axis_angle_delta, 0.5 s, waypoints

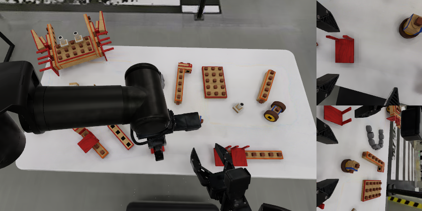R 327 -69 106, 85 19 -50, 22 -98 0, 73. L 350 95 71, -1 -2 -100, -98 -21 1, 85. Camera 213 86 740, 39 1 -92, 2 -100 0

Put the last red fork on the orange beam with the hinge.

right position: 0.0 -3.8 1.2; rotation: -0.32 0.47 -0.82 0.7; gripper: 7.3
left position: 0.3 0.0 -0.3; rotation: 0.95 -0.30 0.01 0.5; gripper: 8.5
